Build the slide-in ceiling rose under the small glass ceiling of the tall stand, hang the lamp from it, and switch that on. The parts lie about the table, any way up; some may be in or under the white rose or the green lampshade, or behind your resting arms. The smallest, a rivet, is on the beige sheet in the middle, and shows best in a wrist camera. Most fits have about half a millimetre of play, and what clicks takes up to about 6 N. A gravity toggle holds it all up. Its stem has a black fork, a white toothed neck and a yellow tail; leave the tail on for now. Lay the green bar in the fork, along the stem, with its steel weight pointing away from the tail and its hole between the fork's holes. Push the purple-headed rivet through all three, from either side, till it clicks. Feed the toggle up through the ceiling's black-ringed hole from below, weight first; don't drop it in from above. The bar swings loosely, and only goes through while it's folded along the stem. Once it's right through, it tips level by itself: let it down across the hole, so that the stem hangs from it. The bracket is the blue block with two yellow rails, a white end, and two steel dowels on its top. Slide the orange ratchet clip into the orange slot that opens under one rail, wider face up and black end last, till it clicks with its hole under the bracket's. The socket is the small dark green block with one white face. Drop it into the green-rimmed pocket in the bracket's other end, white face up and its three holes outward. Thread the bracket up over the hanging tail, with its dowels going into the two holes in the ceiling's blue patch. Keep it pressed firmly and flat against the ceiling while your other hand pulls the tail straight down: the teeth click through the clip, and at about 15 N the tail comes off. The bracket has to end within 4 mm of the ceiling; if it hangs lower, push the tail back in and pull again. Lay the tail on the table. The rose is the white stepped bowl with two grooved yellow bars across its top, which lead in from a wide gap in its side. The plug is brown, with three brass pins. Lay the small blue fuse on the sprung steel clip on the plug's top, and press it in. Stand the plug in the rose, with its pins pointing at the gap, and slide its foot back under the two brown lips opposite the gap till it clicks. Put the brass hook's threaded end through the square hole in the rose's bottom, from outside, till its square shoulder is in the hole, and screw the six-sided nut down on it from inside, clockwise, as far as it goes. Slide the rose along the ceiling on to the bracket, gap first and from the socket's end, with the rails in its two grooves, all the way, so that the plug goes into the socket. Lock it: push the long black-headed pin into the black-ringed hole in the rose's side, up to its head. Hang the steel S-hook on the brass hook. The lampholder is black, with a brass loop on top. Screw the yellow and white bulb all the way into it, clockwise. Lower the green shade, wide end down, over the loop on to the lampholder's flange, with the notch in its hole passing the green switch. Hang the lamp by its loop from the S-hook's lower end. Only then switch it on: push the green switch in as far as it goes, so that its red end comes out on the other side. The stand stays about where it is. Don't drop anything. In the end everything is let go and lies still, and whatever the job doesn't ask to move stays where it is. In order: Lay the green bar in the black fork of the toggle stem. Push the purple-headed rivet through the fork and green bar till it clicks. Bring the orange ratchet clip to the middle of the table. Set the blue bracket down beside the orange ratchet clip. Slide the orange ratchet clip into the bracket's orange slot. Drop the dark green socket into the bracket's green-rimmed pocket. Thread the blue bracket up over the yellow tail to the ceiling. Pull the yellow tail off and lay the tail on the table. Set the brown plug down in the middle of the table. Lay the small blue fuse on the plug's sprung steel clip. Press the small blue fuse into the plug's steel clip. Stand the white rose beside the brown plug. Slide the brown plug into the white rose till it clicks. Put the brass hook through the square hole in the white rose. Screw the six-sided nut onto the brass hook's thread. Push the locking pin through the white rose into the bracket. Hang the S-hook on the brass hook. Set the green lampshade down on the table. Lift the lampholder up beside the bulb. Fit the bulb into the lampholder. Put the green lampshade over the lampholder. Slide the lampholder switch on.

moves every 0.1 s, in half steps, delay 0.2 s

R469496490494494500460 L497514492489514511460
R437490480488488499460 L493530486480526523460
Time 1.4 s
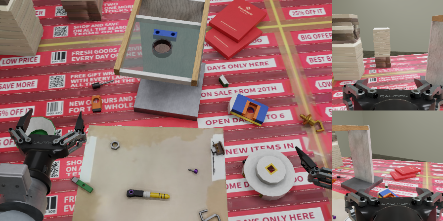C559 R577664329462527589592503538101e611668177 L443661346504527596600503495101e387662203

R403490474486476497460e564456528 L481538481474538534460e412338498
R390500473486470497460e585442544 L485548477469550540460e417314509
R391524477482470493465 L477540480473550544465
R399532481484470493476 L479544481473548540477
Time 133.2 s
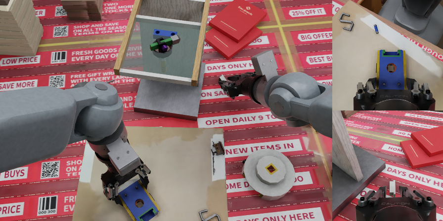C559 R542706394469571564590500544030e616604288 L482707311515596478419500442064e414583280

L500508496
R496500500 L500508498
R496500500 L500508498
L500510496
L500510496
L500508498
L500508498
L500508496
L500508496
L500510498
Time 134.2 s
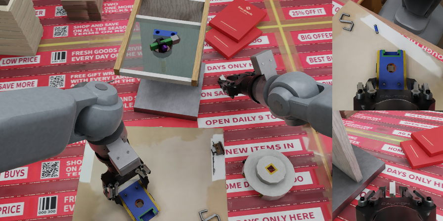C559 R542706394469571564590500544030e615605288 L482707311515596478419500442064e414583280

L500508498
R500500500500502500471 L500508496
R500502500500502500471 L500510496
R498502498500500500480 L500508498
R498502498500500500489 L500508498
R498502498500500500489 L500510496
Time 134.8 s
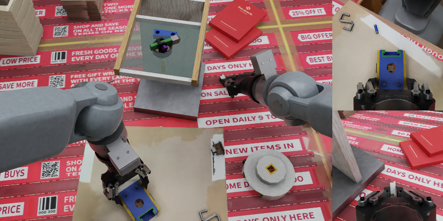C559 R542706394469571564590500543012e615604288 L482707311515596478419500442064e414583280

R498502498500500500489 L500508496
L500508498
L500508498
L500508496
L500510496
L500510498
L500508498
L500508496
L500508496
L500508498
R500480498 L500508498
R500458498 L500508496
R486448461496482494490 L500508496
R469450422491464487490 L500508498
R457460393489452485490e532468464 L500508498
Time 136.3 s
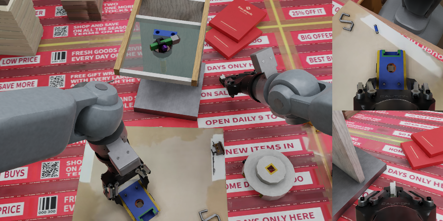C559 R541701390468573561588499548012e617602286 L482707311515596478419500442064e414583280

R451464389491446487490e526474468 L500510496
R449470388491442489490 L500510496
R447472390491440489490 L500508498
R445478392492438493490 L500508498
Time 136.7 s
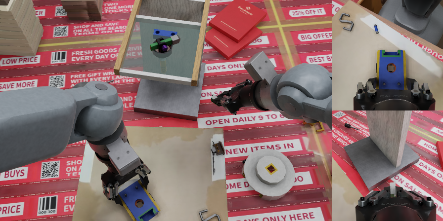C559 R531696366456581538562497578012e621595281 L482707311515596478419500442064e414583280

R439482392494434498490 L500508496
R439490394494434500490 L500508496
R437494396496436504490 L500508498
R434502398497438508490e476514525 L500508498
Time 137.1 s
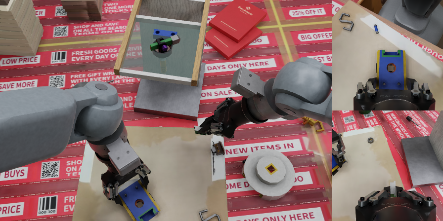C559 R518693342446584509520502598012e618590282 L482707311515596478419500442064e414583280

R432508397495438510490e476528531 L500508496
R427510395495442514490 L500510496
R428512403497446518490 L500510498
R436516408497452518490 L500508498
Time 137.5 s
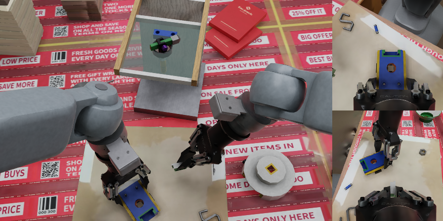C559 R504694320442580481475504597012e612593288 L482707311515596478419500442064e414583280

R439518414499456516490e468548532 L500508496
R454514437499468514490e478544523 L500508496
R463508456499480512490 L500508498
R485504487502492504490 L500508498
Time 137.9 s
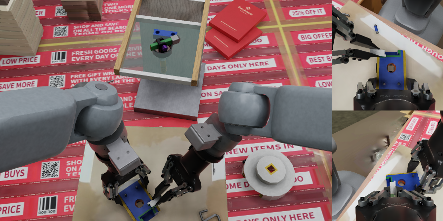C559 R492698301442572461445502584012e605599294 L482707311515596478419500442064e414583280

R494500502 L500508496
R500498506 L500508496
R500498506 L500508498
R500498506 L500508498
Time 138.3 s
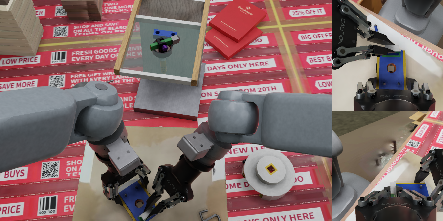C559 R490698299443571459442500582012e603602296 L482707311515596478419500442064e414583280

R500498506 L500508496
R500498506 L500510496
R500498506 L500508498
R500498506 L500508498
R500498504 L500508496
R502498504 L500508496
R502498504 L500508498
L500508498
L500508496
L500508496
R500506502498500502490 L500508498
R498514500496502504490 L500508498
R500516500 L500508496
R500512498 L500508496
R500506502 L500508498
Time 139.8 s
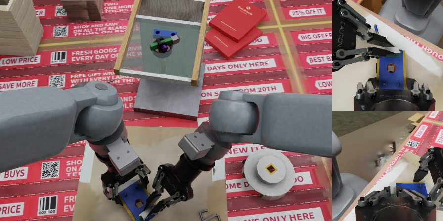C559 R490700299441570459443500582012e603602296 L482707311515596478419500442064e414583280

R500506502 L500508498
R498506502 L500508496
R498506502 L500508496
R500510502 L500508498
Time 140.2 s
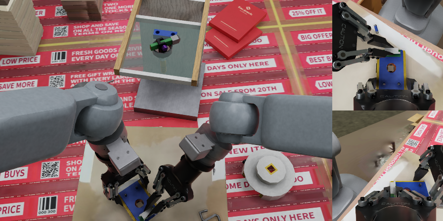C559 R490701299441569459443501582012e603603296 L482707311515596478419500442064e414583280

R500514502 L500508498
R500514502 L500508496
R500512502 L500508496
R498504500 L500508498
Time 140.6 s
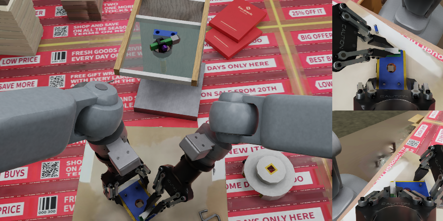C559 R490701299441569458443501582012e603604296 L482707311515596478419500442064e414583280

L500508498
L500508496
L500508496
L500508498
L500508498
L500508496
L500508496
L500508498
L500508498
L500508496
R500500502500500500514 L500508496
R500500502500500500510 L500508498
R500500502500500500508 L500508498
L500508496
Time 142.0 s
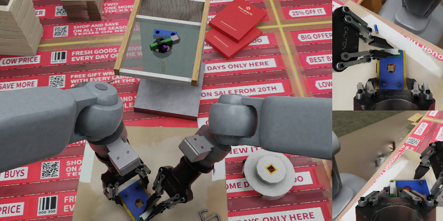C559 R490702299441569459443501582016e603604296 L482707311515596478419500442064e414583280

R512490507 L500508496
R519480511 L500508498
R523472518 L500508498
R523470518 L500508496
